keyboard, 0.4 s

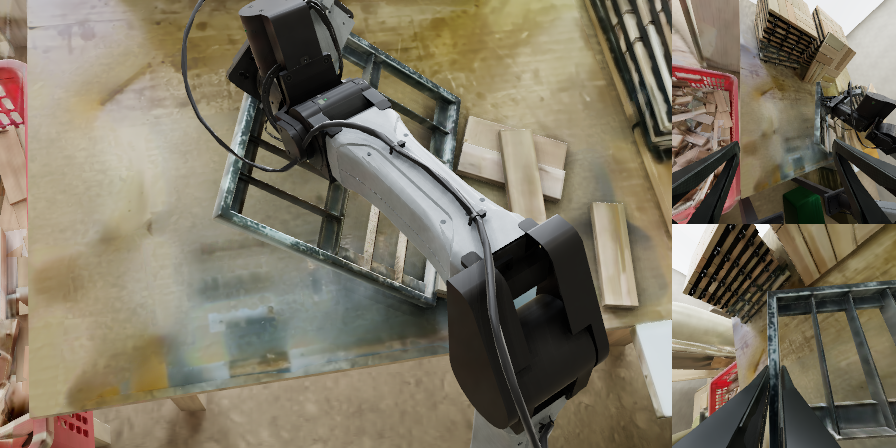R -26 673 488, -24 63 74, 80 56 -22, 13. L -314 499 271, 32 62 72, 87 -50 4, 98. Camera 852, 8 92 39, 100 -8 0

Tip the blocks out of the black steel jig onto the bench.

R> a27 f40 s6 k3 q1 l11 x13
